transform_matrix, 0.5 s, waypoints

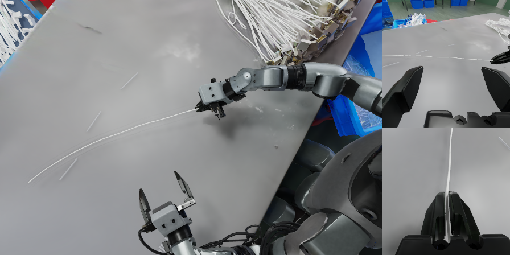R 367 60 75, 35 68 -65, 88 -47 -1, 3. L 289 284 198, 89 -36 -28, -36 -93 4, 82. Camera 245 226 773, 14 -15 -98, -73 -68 0
right matrix: 0.306 0.885 0.352 0.367 0.569 -0.466 0.677 0.060 0.763 -0.007 -0.646 0.075; gripper: 0.003
left matrix: 0.271 -0.365 0.891 0.289 -0.069 -0.930 -0.360 0.284 0.960 0.036 -0.277 0.198; gripper: 0.082

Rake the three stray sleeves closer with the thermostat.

right matrix: 0.304 0.884 0.354 0.370 0.560 -0.466 0.685 0.062 0.771 -0.009 -0.637 0.080; gripper: 0.000
left matrix: 0.270 -0.364 0.891 0.289 -0.069 -0.931 -0.360 0.284 0.960 0.036 -0.277 0.198
